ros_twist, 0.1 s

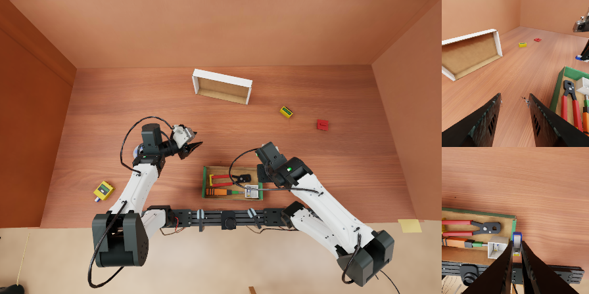R 171 -153 110, 18 2 -98, 6 -100 -1, 13. L 304 119 146, 45 -78 -43, -87 -50 0, 44. Camera 39 25 878, 30 0 -95, -1 -100 0

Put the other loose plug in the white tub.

right_twist: {linear: {x: -0.094, y: 0.075, z: -0.001}, angular: {x: 0.00, y: 0.00, z: 0.00}}
right_gripper: {position: 0.000}
left_twist: {linear: {x: 0.000, y: 0.000, z: 0.000}, angular: {x: 0.00, y: 0.00, z: 0.00}}
left_gripper: {position: 0.044}
